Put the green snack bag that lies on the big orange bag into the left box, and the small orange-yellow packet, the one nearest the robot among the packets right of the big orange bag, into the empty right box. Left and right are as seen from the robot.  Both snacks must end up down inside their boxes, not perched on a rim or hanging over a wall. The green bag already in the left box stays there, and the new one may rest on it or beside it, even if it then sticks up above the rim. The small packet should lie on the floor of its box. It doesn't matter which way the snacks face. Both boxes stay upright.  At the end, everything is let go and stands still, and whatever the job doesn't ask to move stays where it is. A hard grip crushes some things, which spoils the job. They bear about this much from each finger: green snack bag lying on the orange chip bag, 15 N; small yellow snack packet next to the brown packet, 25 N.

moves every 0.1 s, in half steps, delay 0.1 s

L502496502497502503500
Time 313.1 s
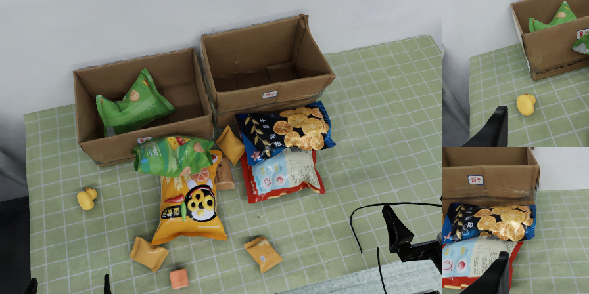C565 R583643294481533592598501520100 L440646263485534593597523508101

L503492505492506507500
L505480513485512515500
L510470521481518523500
L512464529478522528500
L513464535477524532500
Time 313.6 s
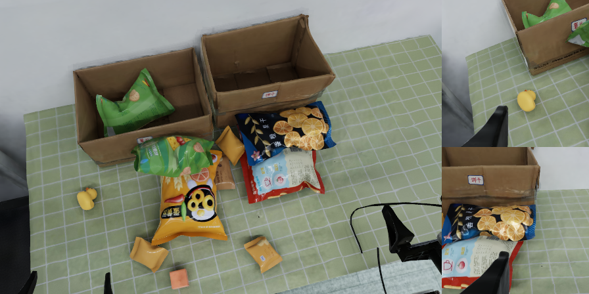C565 R583643294481533592598501520100 L441643266488542590594533496101

L515468544477526532500
L516474550477526532500
L519482555477528532500
L522484560477528532500
L525490565479528530500
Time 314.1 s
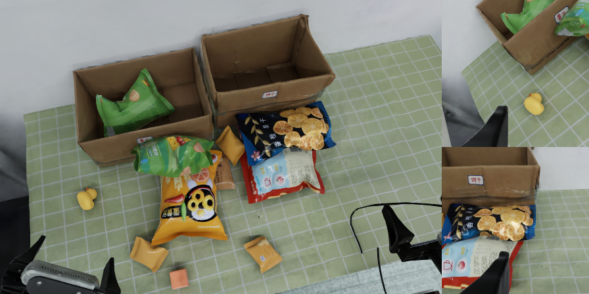C565 R583643294481533592598501520100 L444638275494556583581551471101

L527496567479528530500
L531506568480528528500
L535510569479530530500
L538518571481532531500
L540522572481532531500
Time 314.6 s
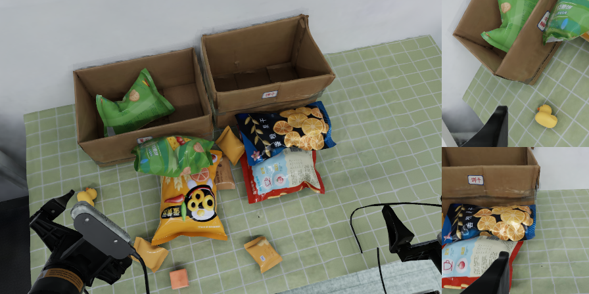C565 R583643294481533592598501520100 L450638290497567575560561448101

L545530569481532531500
L547536567484532529500
L533528546490522520500
L534532542490522520500
L538534545490524520500
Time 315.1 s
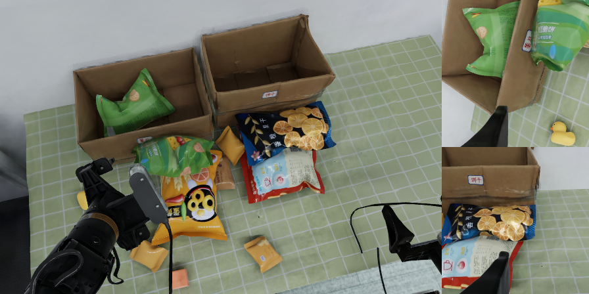C565 R583643294481533592598501520100 L458645302498574567537563432101

L536532542490522518500
L533532536490520516500
L531530529493518513500
L528528524493516513500
L524524521494514511500
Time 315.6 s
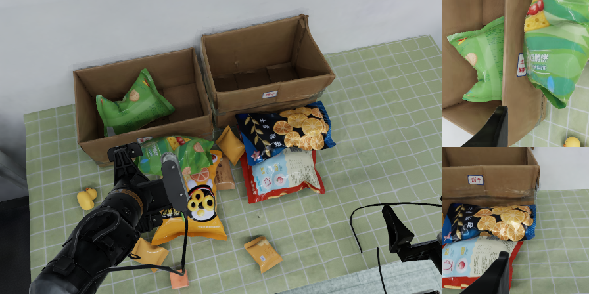C565 R583643294481533592598501520100 L464651309498578562520561423101

L521518519496510507500
L516514514497508505500
L512514509497506505500
L512514509497506505500
L514514509497506505500
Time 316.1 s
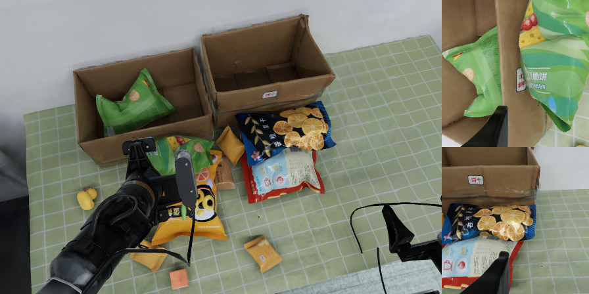C565 R583643294481533592598501520100 L467654312498579561513560421101

L514514509497506505500
L510512508497506503500
L505510503
L503506503
L503504503
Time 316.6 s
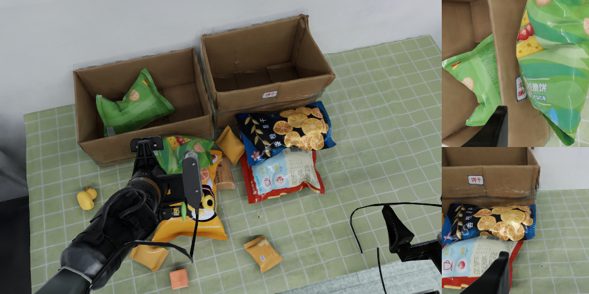C565 R583643294481533592598501520100 L468656313498580560508560420101

L504504501
L504504501
L502504500
L502502500
hold
hold
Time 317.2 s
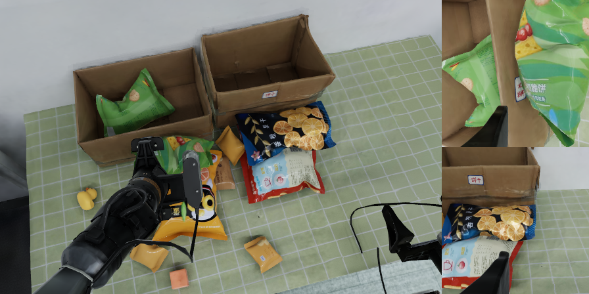C565 R583643294481533592598501520100 L468656313498580559508559420101

hold
L502514511
L502528521
L502548537
L500560547
L497554544502498498500
L497550542
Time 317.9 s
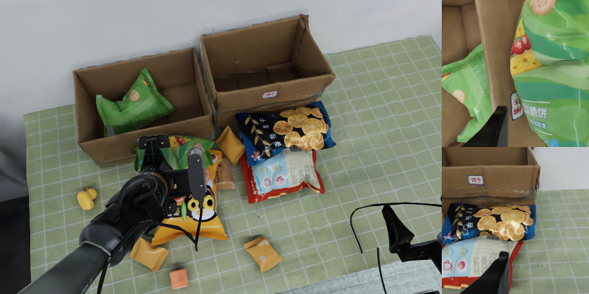C565 R583643294481533592598501520100 L470666320499581559508558419101

L496544540
L496540538
L497528526
L495522522
L496518520
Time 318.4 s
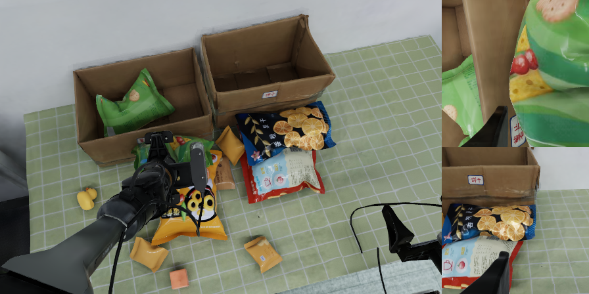C565 R583643294481533592598501520100 L470675326499581559509559420101

L494518519
L495516515
L495514513
L496510511
L496510511
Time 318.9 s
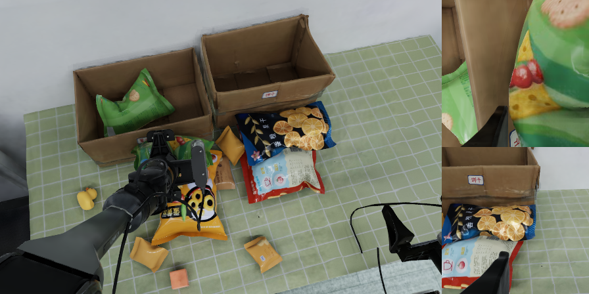C565 R583643294481533592598501520100 L470679329499581559509559420101

L496510511
L494510511
L495508505500498500495
L493506503500498502495
L494506501500498502495
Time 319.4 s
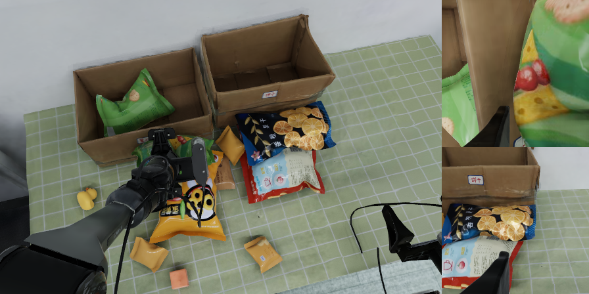C565 R583643294481533592598501520100 L470680331499580560509559420097

L494504501500498502495
L494502501500498502495
L494502501500498502495
L494502499500500502495
L497502497500500500495
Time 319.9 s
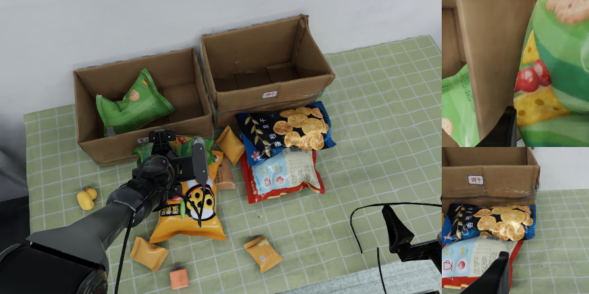C565 R583643294481533592598501520100 L470680331499580560509560420088

L497502497500500500495
L497504497500500500495
L497502497498500500495
L497502497498500500508
L497502497
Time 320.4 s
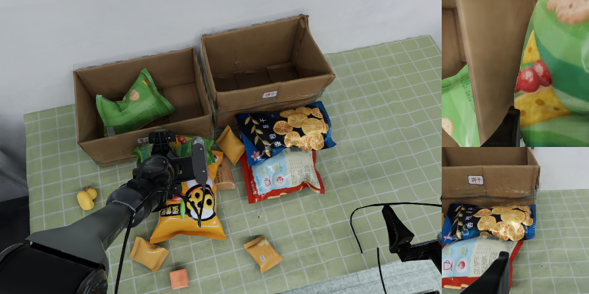C565 R583643294481533592598501520100 L469680331499580560510559420086

hold
hold
hold
R496500499496498501500 L501488496
R492500500491496502500 L501474494
R482498500483492505500 L502446490
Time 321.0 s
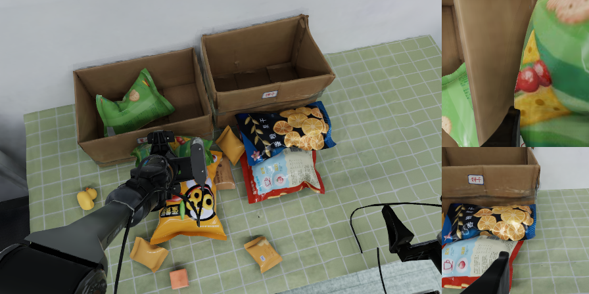C565 R582644294480535592598503520100 L469680330499581559509559419086

R475492501476490505500 L506422489
R479490502481492504500 L506426493502498498500
R477492501479492504500 L504420499501492494500
R473496502476490505500 L505410505501490488500
R471496502476490505500 L509404508501488486500
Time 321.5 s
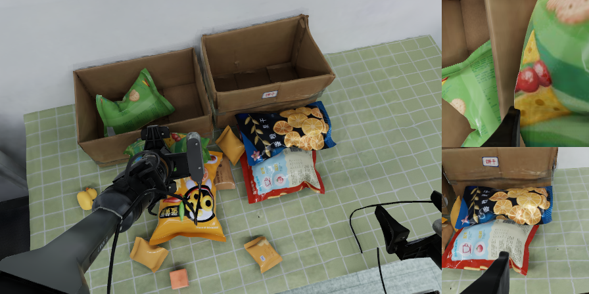C565 R578643294473548584596508526100 L468668328498582557512557419086

R467496503475490503500 L508402518500484482500
R464498505471490502500 L505402526497480477500
R468498506475492501500 L503416525497482477500
R460502506471492500500 L502430539498478473500
R453506508468492497500 L503442556496474469500
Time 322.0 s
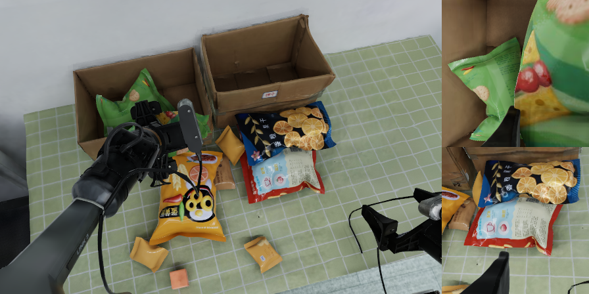C565 R571643294466562571594516531100 L469652333502584554528552419086

R445510511465492493500 L501452574493470466500
R442514512465492491500 L500464578491470463500
R436520511464492486500 L500468578489470463500
R433526508465492482500 L502468578489470463500
R428534501467494481500 L503472572489470463500
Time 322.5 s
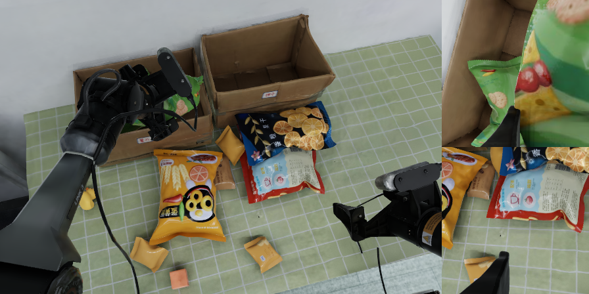C565 R558647296467581549593517534100 L467647349510586550555537425086

R429540499470494479500 L503476564491470463500
R449530499481496484500 L505480542494476472500
R452534496483496482500 L506486530493478474500
R446540493484496480500 L507490524494476472500
R448538493483496482500 L508490522495478474500
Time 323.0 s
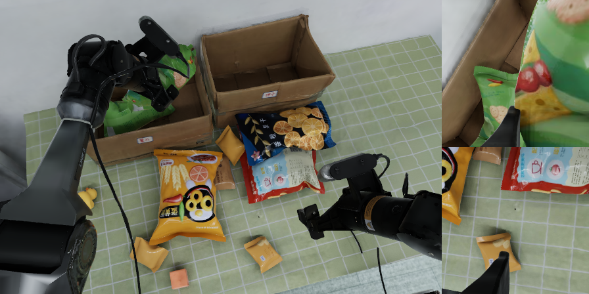C565 R545656295478592532593511535100 L467646359518586547573521435086

R455538492487498483500 L506490520497480475500
R463536490491498484500 L506490518497482477500
R468532489491498484500 L508488518498484479500
R473526492495498487500 L507488514497486483500
R478520495496498489500 L508486512499488485500
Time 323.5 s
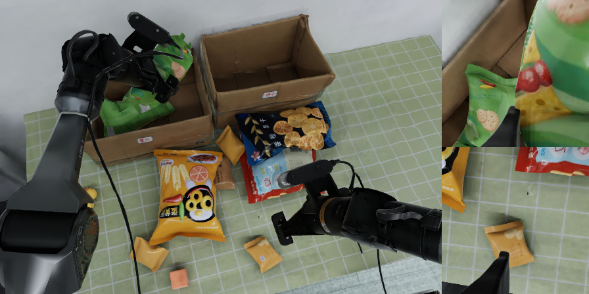C565 R537663292487596524593504536100 L467648362523586546582508443086

R484516497496498491500 L508486512499486484500
R488514498498500491500 L507486514499486484500
R491512496498500491500 L507486516500486482500
R491512496497500493500 L507488516498486481500
R492508498499498494500 L508486512499488484500
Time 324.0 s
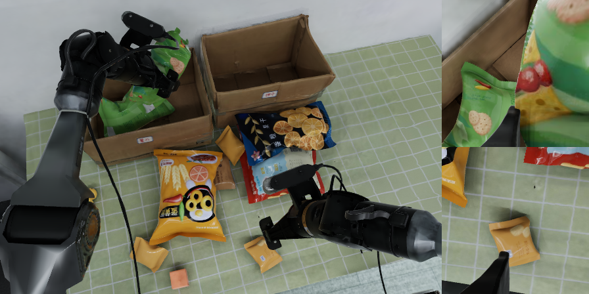C565 R534666291491597521593501537100 L467650364527585546587499450086

R496506501 L508486512499488485500
L508484512499488485500
L508482510501490488500
L507482506502494492500
L507480504503498495500
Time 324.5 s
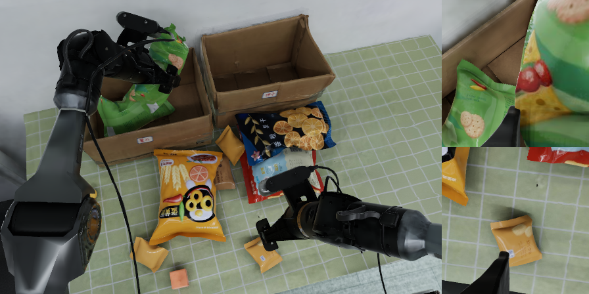C565 R533667291492597521593500537100 L467651365529584546590493456086

L507480504
L507480504
L507480504
L505482503
L506488501
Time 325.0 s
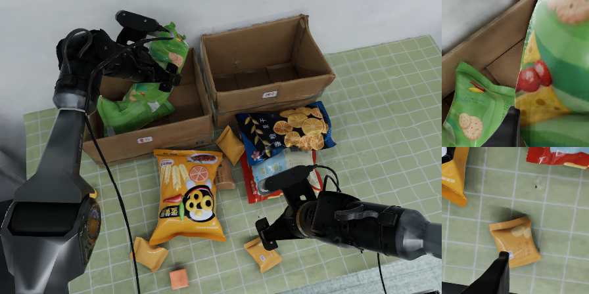C565 R533667291492597522593499538100 L467649366530583547590492456086

L504492501
L502494500
L502494500
hold
hold
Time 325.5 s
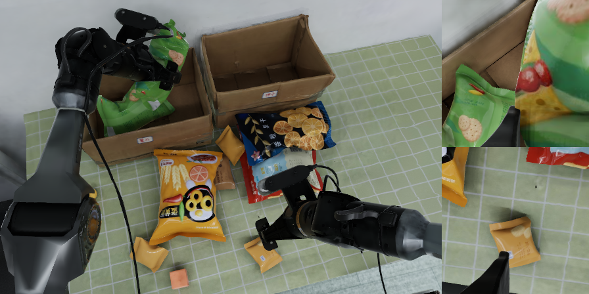C565 R533667291493597521593499538100 L467649366530583547590492457086

hold
R498504498498500500500 L500514500498500502500
R497508497496498501500 L502530502496500501500
R491518494490494500494 L501558504489500502500
R488524489485490501494 L501584506485500503500
R488522491487492501500 L499584504485500505500
R485524493485490503495 L500590502485500505500
R481528494485488503495 L502590502487500505500
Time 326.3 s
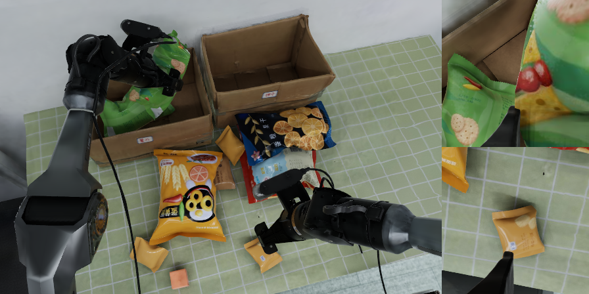C565 R532672289494599513590500543092 L467660367530586541590489458086

R483524494487490503500 L504574501489500506500
R481528492485490505495 L502576498489502506500
R481528494485490505495 L502572498491502504500
R483524494487492505500 L500560498493502503500
R481524494487492503495 L500554500493502503500
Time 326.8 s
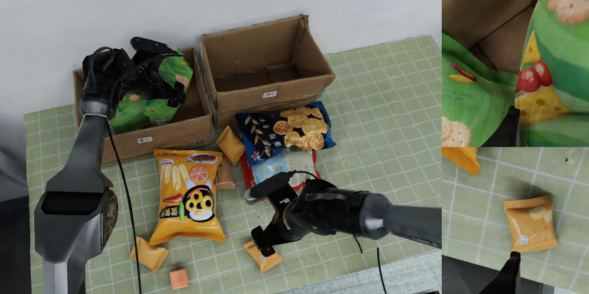C565 R529678287493600501587505550086 L467674367528589535590487459086

R481524494487492503495 L500548502
R482524496487492503500 L500542500495502503500
R487522495487492503500 L500536498
R489518496489494504500 L500528498
R491516496491494502500 L501524496
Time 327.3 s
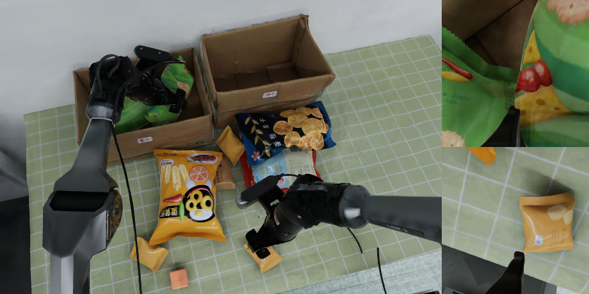C565 R526683286493599492583510554081 L468680367528590533590487459086

R490514498491496502500 L498520498
R492510498493496503500 L500520498
R492510498493498503494 L500520498
R495510497491498502494 L500518498
R496506499494498501500 L500516498
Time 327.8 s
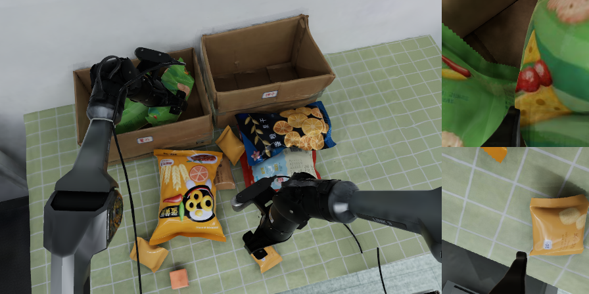C565 R525686285493599488581513557076 L468681367528590533590486459086

L500516498
L500514500
L498510500
L500506500
L500498502
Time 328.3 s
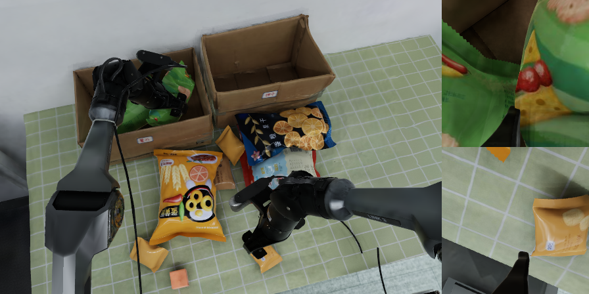C565 R524686285493599486581514557075 L468683367528591532590487459086

hold
L500496502
hold
hold
hold
hold
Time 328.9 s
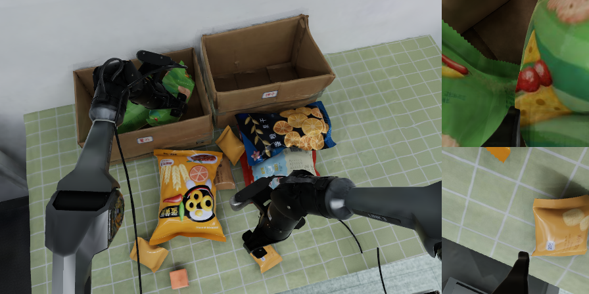C565 R524686285492599486581514557075 L468683367527591532590487459086

hold
hold
hold
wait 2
L500502498498500500514
L500502498498500500513
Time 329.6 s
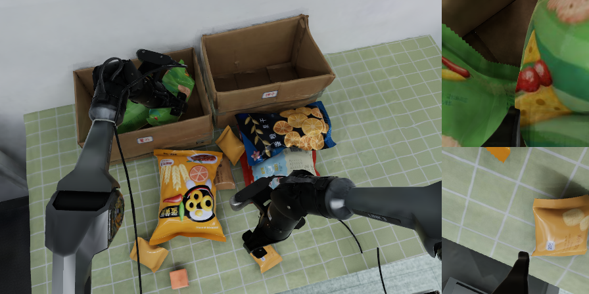C565 R524686285492599486581514557075 L468682368527590533590488459092

L499502496498500500506
L499506494
L499506496
hold
R498514498 L495490495
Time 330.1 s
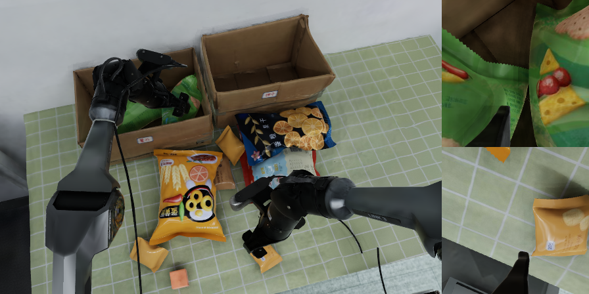C565 R524686285492599486581514557075 L468682367527590533590487459098

R497528495 L492480490
R495552495500500502500 L485454483
R493568492 L480428477
R495556493 L481434486
R495546493500500502500 L477428485506498499500
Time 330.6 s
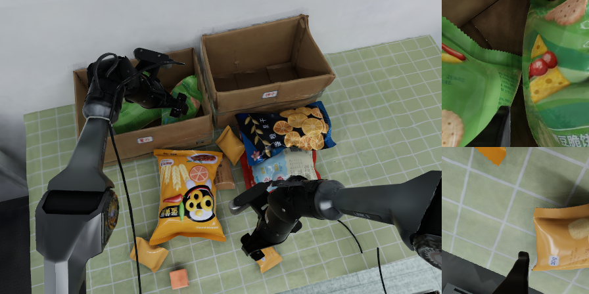C565 R524695285492599485582515556075 L466675364527591531590488458098

R495540493 L476426479506498499500
R496540491 L474422476507498497500
R498536491 L476418481511498498500
R498530491 L477424485511498498500
R499524494 L480436488511498498500
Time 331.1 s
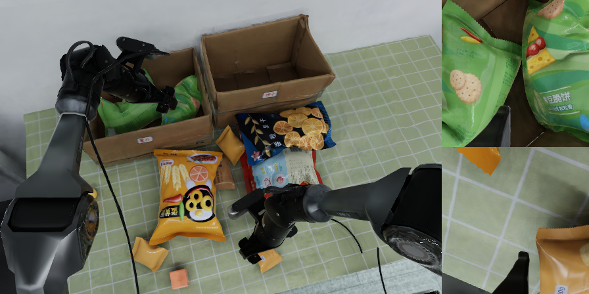C565 R523702284492598484582516555075 L461661358527590533590488458098

R499520494 L483446492509498498500
R499516494 L487456495507498497500
R501514494 L488466498507498497500
R501512494 L491472494
R501510494 L493476494
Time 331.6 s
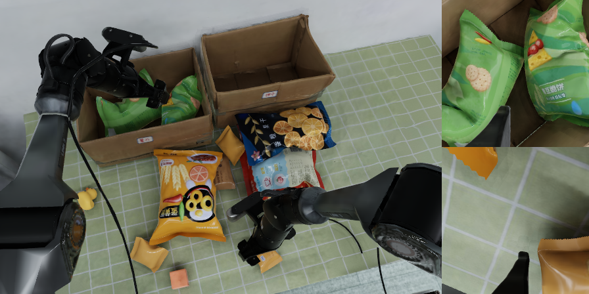C565 R523704283491598484582516555075 L459653356527589536590489458098

R501510494 L493474496
R501512494 L493474494
R501512494 L493474494505500497500
R501510494 L495474495
R501508496502498500495 L495480497
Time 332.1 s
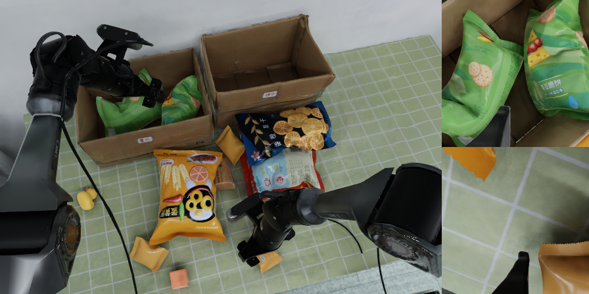C565 R523705283491598484582516555075 L458650355528589537590489458098

R501508496502498500495 L496486501
R501508494502498500494 L497488503
R503508495502498500494 L497490503
R503506495500498500494 L497490503
R503506495500498500494 L497490503
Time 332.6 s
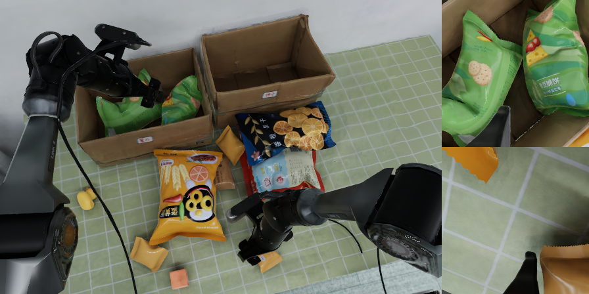C565 R522706283490598485581517556065 L458649355528588537590489458098

R503506495500500500494 L497492503
R503506495500500498494 L497494503
R503504495498500498494 L499496504
R503504495498500498494 L499498504
R505504497498500498494
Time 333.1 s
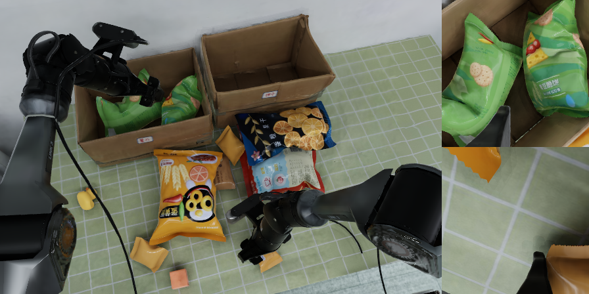C565 R522706283490598485581517556055 L458648355529588538590489458098

R505504497498500498494
R503504497498500498495
R503502497498500498507
R505502497
R505504497
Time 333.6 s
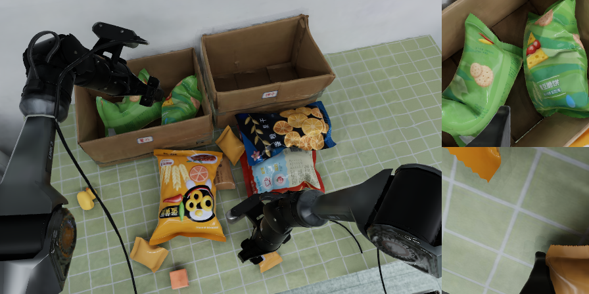C565 R522706283490598485581517556054 L458648355529588538590489458098

R502502498
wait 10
R502492500
R504482501
R507456508
R509430514
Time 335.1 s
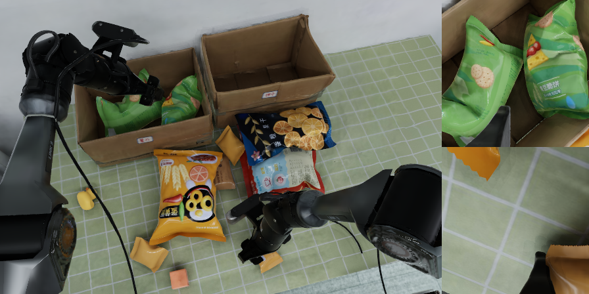C565 R523705282492598485581516556054 L458648355528588539590489458098

R509402535503504505500
R507388555509508508500
R506380579512512511500
R503376593514514513500
R503372603515516515500
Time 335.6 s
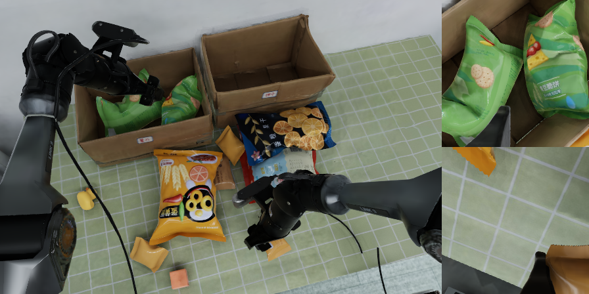C565 R525687291489599487583516553054 L458648355528588539590489458098

R504370605515516515500
R508374606517516514500
R510378608517516514500
R511398603517516514500
R510416596517514514500
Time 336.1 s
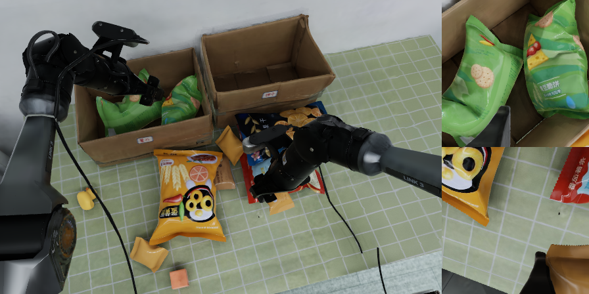C565 R526667311480598497587519545054 L458648355528588539590489458098

R511426592517514514500
R509442565514508509500
R508448567512508509500
R509450575514510511500
R512446590516512512500
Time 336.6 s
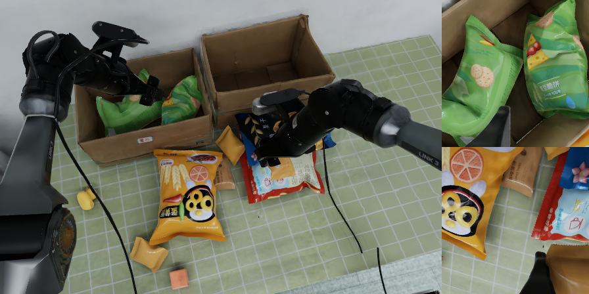C565 R527659325475597505589521540054 L458648355528588539590489458098

R510454570514510509500
R508452569514510511500
R509448575514512511500
R510442590516514514500
R510450568512510511500
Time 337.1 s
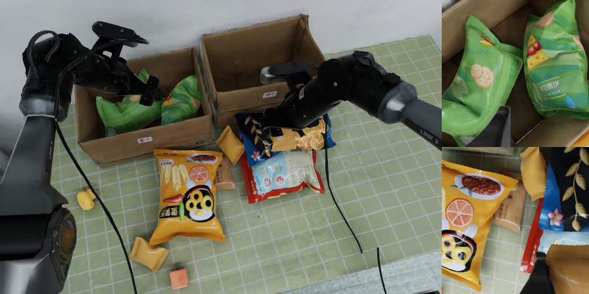C565 R528655339471595514591523534054 L458648355528588539590489458098

R510452568512510511500
R511450576514512511500
R512444590516514514500
R510450568514510511500
R512458568514512511500
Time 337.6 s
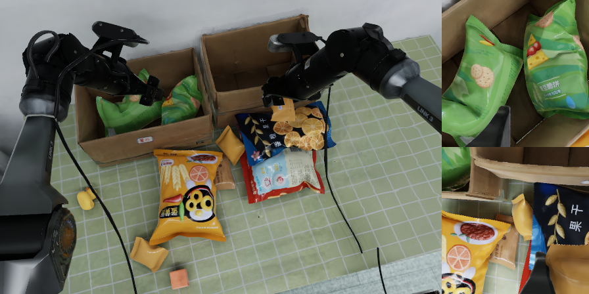C565 R529651353467592522592526529054 L458648355529588539590489458098

R512462576514512511500
R513462593517514514500
R514462570516512512500
R512470570516510512500
R509476582516510512500
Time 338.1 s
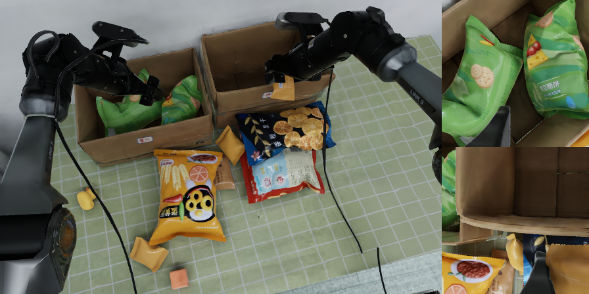C565 R531651365465589527593529524054 L458648355529588539590489458098

R509480592518512512500
R512476570514510509500
R510478559513508507500
R507478555513506507500
R507480553513506507500
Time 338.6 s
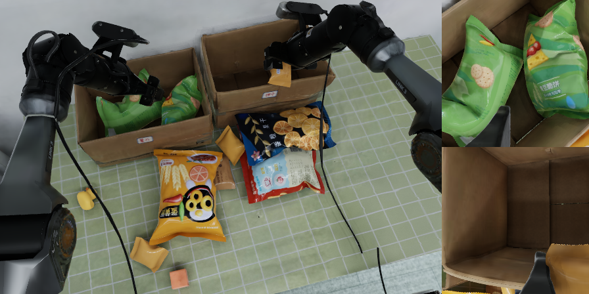C565 R531656377463587532593531521054 L458648355529588539590489458098

R510480547511506506500
R513476546511506506500
R516472542511504504500
R515472536511504504500
R512474529509504504500
